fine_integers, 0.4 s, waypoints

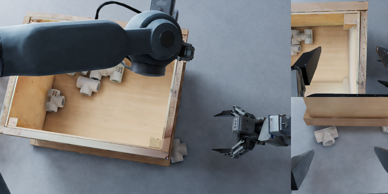R 306 -121 120, 7 72 -69, 100 -9 0, 89. L 462 15 335, 25 -12 -96, -17 -98 8, 80. Camera 131 63 1330, 22 0 -98, 0 -100 0
30615,-12109,12019,-18363,-16718,-7920,8864,46235,1451,33526,30016,-2481,4001,8023

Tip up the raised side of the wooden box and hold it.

30600,-11571,11403,-17997,-17015,-7762,8828,46504,30,33158,29948,-2234,3610,7960
